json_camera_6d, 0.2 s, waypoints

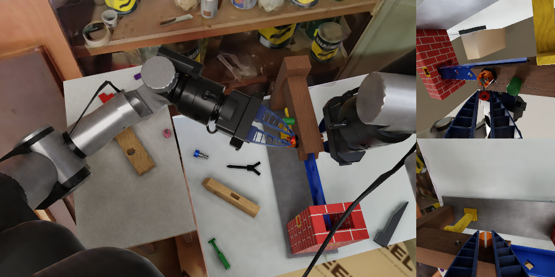R 234 0 705, -6 16 99, 10 98 -15, 19. L 158 -1 678, 91 41 -3, 41 -90 16, 16. Camera 775, 0 -41 -91
{"right": {"position": [0.234, 0.000, 0.705], "rotation": [0.993, -0.088, 0.076, 0.099, 0.984, -0.150], "gripper": 0.019}, "left": {"position": [0.158, -0.001, 0.678], "rotation": [-0.033, 0.158, 0.987, 0.407, -0.900, 0.158], "gripper": 0.016}}

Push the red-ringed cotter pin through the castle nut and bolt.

{"right": {"position": [0.234, 0.000, 0.705], "rotation": [0.993, -0.088, 0.076, 0.099, 0.984, -0.150], "gripper": 0.000}, "left": {"position": [0.158, 0.000, 0.681], "rotation": [-0.028, 0.161, 0.987, 0.411, -0.898, 0.158], "gripper": 0.000}}
